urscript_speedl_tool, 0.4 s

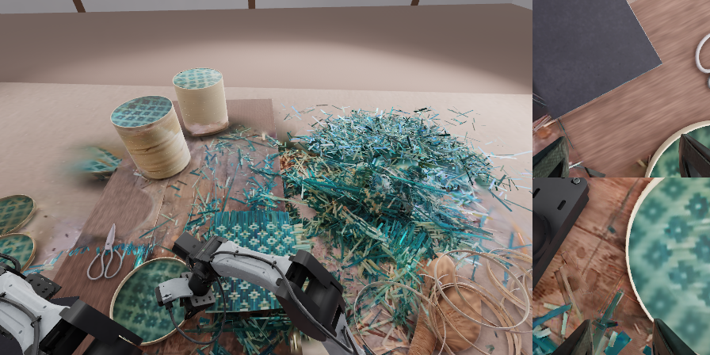R -221 739 229, -47 80 -37, -52 9 85, 37. L -563 654 208, -38 91 16, 39 0 92, 71. Camera 847, 0 71 70, 100 1 0

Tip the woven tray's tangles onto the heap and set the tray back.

speedl(in_tool([-0.002, 0.003, 0.000, 0.00, -0.01, 0.00]), a=5) # right
rq_move(156) # right
speedl(in_tool([0.000, 0.000, 0.000, 0.00, 0.00, 0.00]), a=5) # left
rq_move(72) # left
